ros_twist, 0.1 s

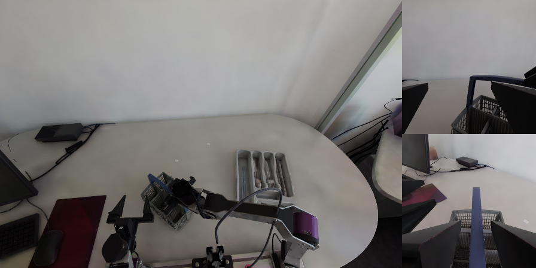R 261 158 226, 58 65 -50, 75 -67 0, 40. L 236 284 224, 100 -6 3, -6 -100 -2, 87. Camera -56 38 906, 66 -4 -75, -8 -100 -2

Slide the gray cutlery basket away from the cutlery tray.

right_twist: {linear: {x: -0.081, y: -0.091, z: 0.128}, angular: {x: 0.00, y: 0.00, z: 0.00}}
right_gripper: {position: 0.040}
left_twist: {linear: {x: 0.000, y: 0.000, z: 0.000}, angular: {x: 0.00, y: 0.00, z: 0.00}}
left_gripper: {position: 0.087}
